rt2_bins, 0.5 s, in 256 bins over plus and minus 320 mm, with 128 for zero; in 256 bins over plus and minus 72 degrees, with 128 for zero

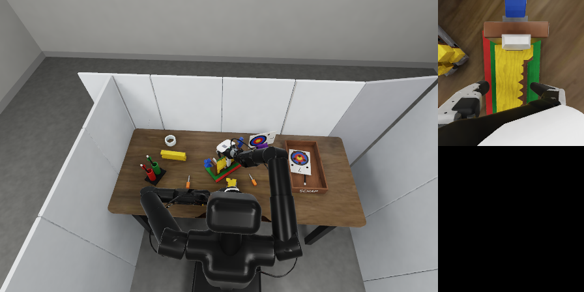R 521 20 88, -9 11 -99, 80 61 0, 61, tips -5 98 187, -5 179 181, -14 122 115, -33 124 111, -52 127 109. L 305 -14 73, 49 -9 -87, -18 -98 0, 57, tips 10 103 184, 8 178 179, 17 124 115, 36 124 110, 55 128 108. Camera -186 30 1253, 57 1 -82, 1 -100 -1

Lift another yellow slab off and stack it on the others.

0 128 128 123 128 128 128 196 128 132 127 128 125 128 128 128 128 128 128 128 128 128 128 128 128 128 128 128 128 99 128 128 128 128 128 128 128 128 128 128 128 128 128 128 128
